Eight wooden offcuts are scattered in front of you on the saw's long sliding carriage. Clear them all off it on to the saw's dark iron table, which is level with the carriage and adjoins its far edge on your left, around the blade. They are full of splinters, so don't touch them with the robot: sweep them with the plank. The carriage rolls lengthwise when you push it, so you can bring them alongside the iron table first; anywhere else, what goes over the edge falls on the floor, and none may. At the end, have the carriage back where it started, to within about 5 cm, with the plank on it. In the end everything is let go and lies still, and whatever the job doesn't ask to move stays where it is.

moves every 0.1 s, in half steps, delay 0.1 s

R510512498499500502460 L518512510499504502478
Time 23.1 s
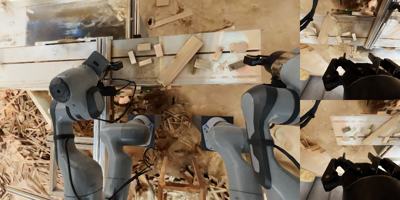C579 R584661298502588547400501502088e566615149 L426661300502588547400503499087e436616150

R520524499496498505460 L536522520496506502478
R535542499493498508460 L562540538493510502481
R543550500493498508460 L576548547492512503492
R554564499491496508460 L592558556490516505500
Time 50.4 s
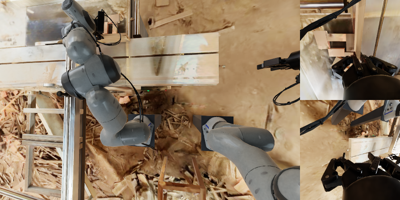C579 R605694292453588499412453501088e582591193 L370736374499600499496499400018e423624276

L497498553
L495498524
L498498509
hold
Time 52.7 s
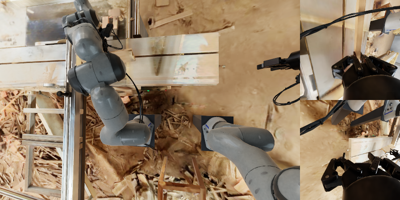C579 R605694292453588499412453501088e582591193 L382735334504579439504439421018e427627279

L498520432466500500490
L496522459482500500490
L497524482494502500490
L499522502500500500514
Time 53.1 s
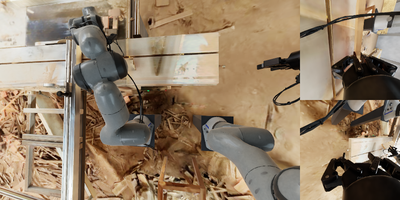C579 R605694292453588499412453501088e582591193 L381740322504567426504425433018e427633283

L500522503497500500514
L501522511500500500528
L500522513500500500520
L498520514500498500524
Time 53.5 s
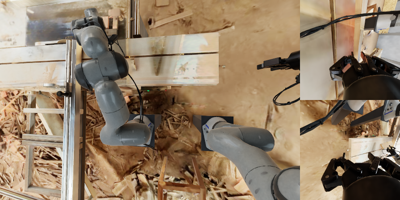C579 R605694292453588499412453501088e582591193 L381744323503567426504426433039e426636284

L498520517498498499514
L500510521498500499522
L500502524498500499514
L499482520498500499510
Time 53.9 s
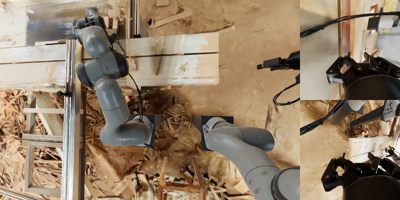C579 R605694292453588499412453501088e582591193 L381747327504567426504426433061e425640286

L497470513
L495460512
L496458510
L498476506
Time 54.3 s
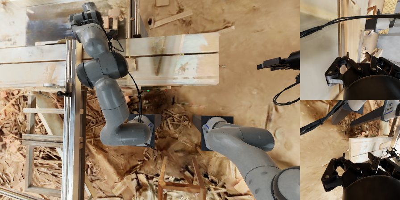C579 R605694292453588499412453501088e582591193 L380741330504567426504426433068e424641286

L497496500
L498506496
L498504499
hold
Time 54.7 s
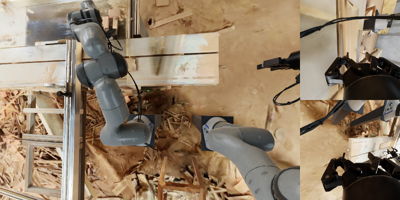C579 R605694292453588499412453501088e582591193 L380739331504567426504425433068e424641286

hold
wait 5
L477496499507500501520
L454492498517500502520
L417484492530502502517
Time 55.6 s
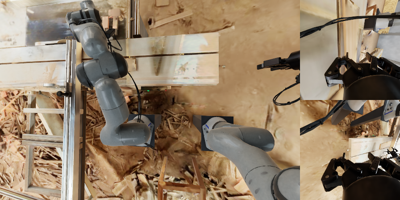C579 R605694292453588499412453501088e582591193 L377738331503569428504428431075e423639285

L400480488537502500507
L380480489544502501500
L372480490547502501500
L370484491544504501500
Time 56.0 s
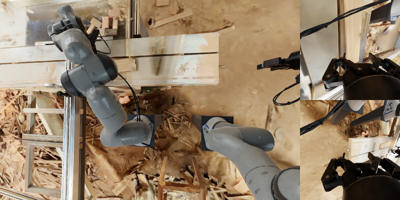C579 R605694292453588499412453501088e582591193 L353734330502587450503450413088e417626276

L373488494540504500500
L375496501534502500500
L374498502530502499500
L374502508524502500500
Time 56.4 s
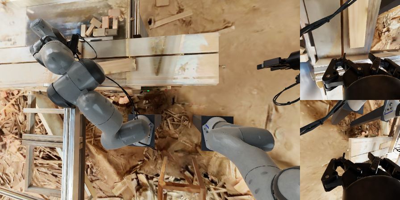C579 R605694292453588499412453501088e582591193 L325731329500597476502476403088e407622268

L375508511521502500500
L375508511520504499500
L372506508520504499500
L390518508517502499500
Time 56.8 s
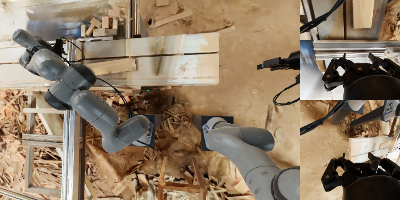C579 R605694292453588499412453501088e582591193 L298732329499600491499491400088e392633267

L410536509515500497500
L458556512508500499500
L492564506
L520544507
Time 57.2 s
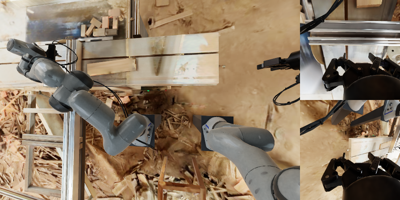C579 R605694292453588499412453501088e582591193 L282741330500600499499499400088e381648264

L523526504
L513506498
L504500498
hold
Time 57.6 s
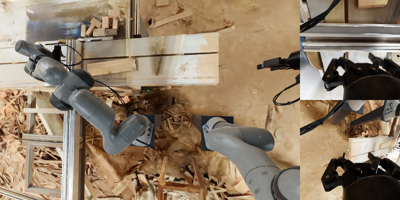C579 R605694292453588499412453501088e582591193 L286746330499600499499499400088e382647266

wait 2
L504498501
L510498501
L516498500
L517500499
L518500500
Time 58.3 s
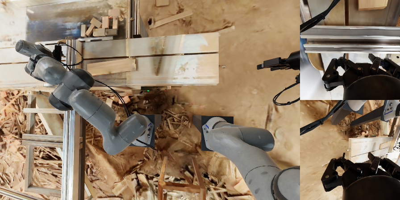C579 R605694292453588499412453501088e582591193 L288746330499600499499499400088e383645266

L520500499
L533500499
L544502498
L555502497498500493500
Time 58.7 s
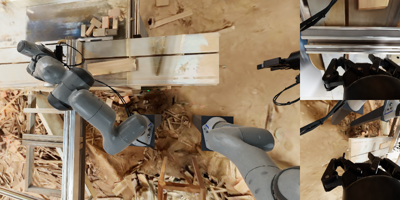C579 R605694292453588499412453501088e582591193 L289746330497600500499500400087e385641266

L565502498497500492500
L571502498497500492500
L575502499498500493500
L578502499498500493500
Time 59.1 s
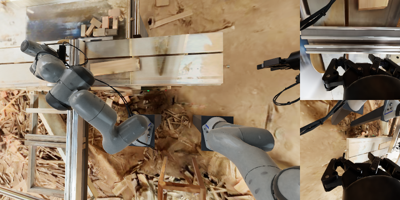C579 R605694292453588499412453501088e582591193 L296746330497600500499500400087e390635266

L578502499
L578502499
L578502499
L581502498
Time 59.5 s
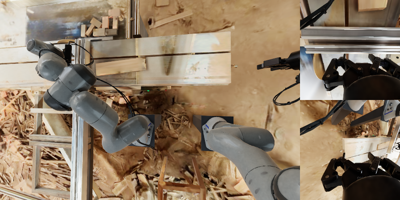C579 R605694292453588499412453501088e582591193 L309745330499600499499499400087e396628266

L581502498
L581502498
L581502498
L575502499
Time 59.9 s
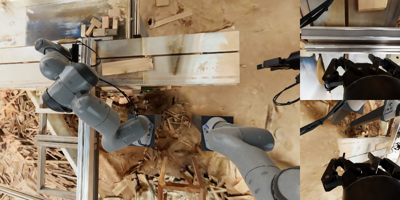C579 R605694292453588499412453501088e582591193 L322745330499600500499500400087e403620265

L571502498
L564502500
L557502499
L549500498
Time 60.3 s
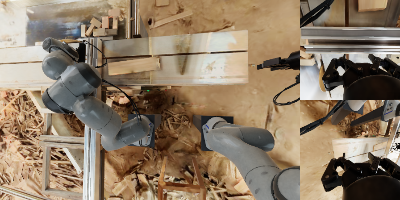C579 R605694292453588499412453501088e582591193 L335746330500600499498499400087e408615263

L545500497
L539498497
L535500496
L532500496
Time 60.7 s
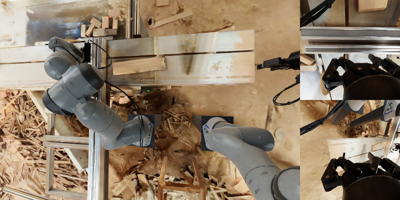C579 R605694292453588499412453501088e582591193 L343746330500600499498499400087e412612262

L531500498
L528500498
L528500498
L527500497
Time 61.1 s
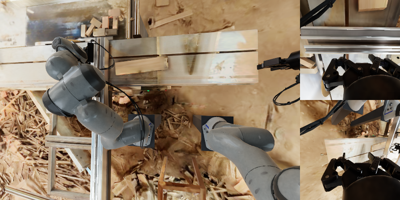C579 R605694292453588499412453501088e582591193 L348746330500600499499499400087e414610261

L525500498
L518500497
L513500498
L507500498
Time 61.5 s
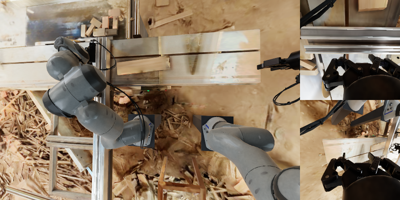C579 R605694292453588499412453501088e582591193 L351746330500600499498499400087e416609261

hold
hold
hold
L494476500
L489454501
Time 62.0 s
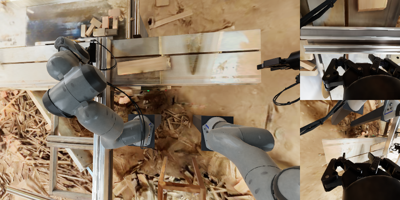C579 R605694292453588499412453501088e582591193 L352745330500600499498499400087e416609260

L487424500
L490414496
L501408498
L511406499
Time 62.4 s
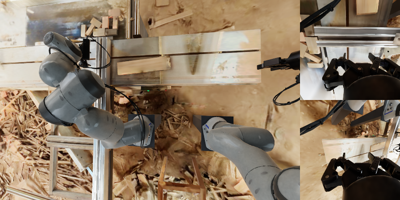C579 R605694292453588499412453501088e582591193 L350730330500600500498500400087e418604253

L514428499
L510450498
L501482498
L500496500
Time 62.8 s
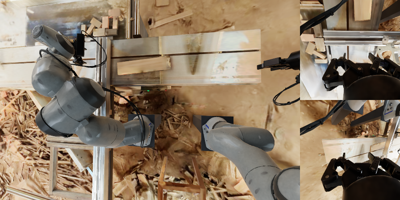C579 R605694292453588499412453501088e582591193 L352716330500600499499499400087e421599246

hold
hold
hold
hold
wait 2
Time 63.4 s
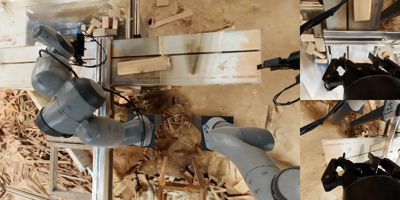C579 R605694292453588499412453501088e582591193 L352716329500600499499499400087e421599246

hold
hold
hold
hold
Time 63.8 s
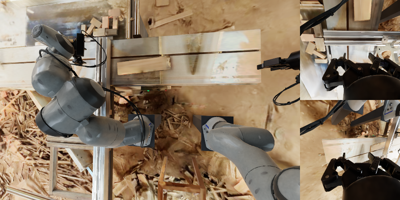C579 R605694292453588499412453501088e582591193 L352716329500600499499499400087e421599246

hold
hold
hold
hold
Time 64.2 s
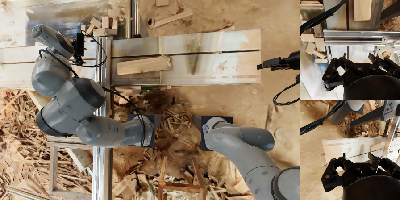C579 R605694292453588499412453501088e582591193 L352716330500600499499499400087e421599246

done
